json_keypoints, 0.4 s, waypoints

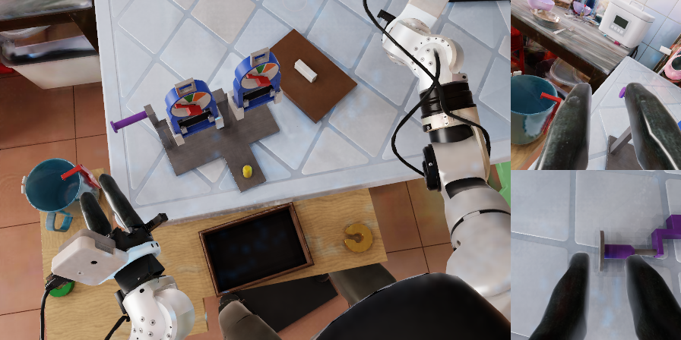R 345 -386 70, 35 -56 -75, -88 -46 -7, 23. L 323 153 211, 100 -3 -6, 0 -92 40, 23. Camera 141 43 680, 21 -13 -97, -54 -84 0
{"right": {"points": [303.3, -319.3, 159.9, 364.5, -376.3, 71.2, 326.3, -396.3, 68.2]}, "left": {"points": [203.4, 156.5, 218.4, 323.1, 133.3, 219.8, 323.1, 173.0, 202.6]}}

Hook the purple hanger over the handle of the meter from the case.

{"right": {"points": [303.5, -319.7, 163.3, 368.0, -375.7, 76.1, 328.6, -395.8, 71.3]}, "left": {"points": [203.2, 156.7, 218.1, 322.9, 132.9, 219.7, 323.0, 173.3, 202.1]}}
